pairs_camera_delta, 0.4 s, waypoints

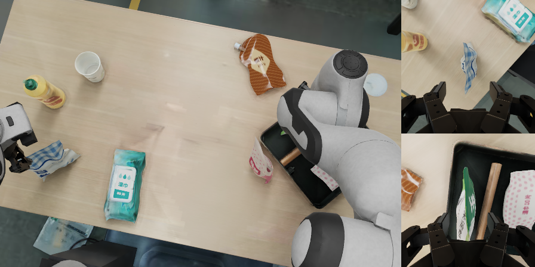R 312 -63 1181, 3 23 97, 74 65 -18, 58. L -433 36 1038, 0 19 98, 44 88 -17, 66. Camera 1300, 0 -19 -98

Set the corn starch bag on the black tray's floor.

R: position x=+0 y=+3 z=-6 rotation rx=+0.2 ry=-0.1 rz=-0.4 grip=+1 | L: position x=+0 y=+0 z=+0 rotation rx=+0.0 ry=+0.0 rz=-0.1
